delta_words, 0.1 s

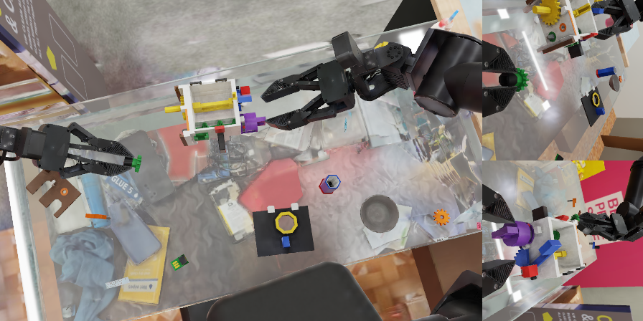R 55 891 283, -88 43 -19, -12 18 98, 48. L -224 902 184, 83 55 -7, -19 16 -97, 17. Camera 961, 0 98 20, 100 0 0

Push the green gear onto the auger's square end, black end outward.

R down 1 near 4 tipnear 1 tipright 1 open 1 L right 23 down 4 away 18 tipnear 5 ccw 5 tipright 6 close 17
